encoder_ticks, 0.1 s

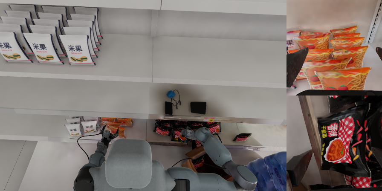R joints -49 8 -11 100 11 -13 -41, 408 -391 259, 31 23 -92, 95 -17 27, 95. L joints 102 -73 -32 -129 -13 13 2, 413 199 385, 95 -17 -27, -18 -98 1, 101. Camera -82 -36 1602, 55 0 -84, 4 -100 2
1487,2144,1917,3190,2177,1904,1578,95,3213,1214,1688,584,1896,2191,2066,101

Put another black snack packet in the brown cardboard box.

1516,2206,1915,3135,2135,1912,1532,101,3213,1214,1688,584,1896,2191,2066,101
